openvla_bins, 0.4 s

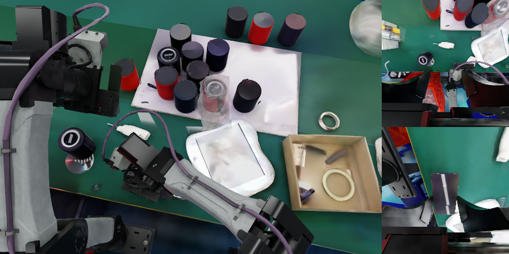R -107 161 728, -37 29 88, 32 -85 42, 66. L -210 -51 557, 9 -8 99, 98 18 -7, 87. Camera 797, 0 -39 -92

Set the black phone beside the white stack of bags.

108 136 154 124 132 123 139 128 128 128 128 128 128 255
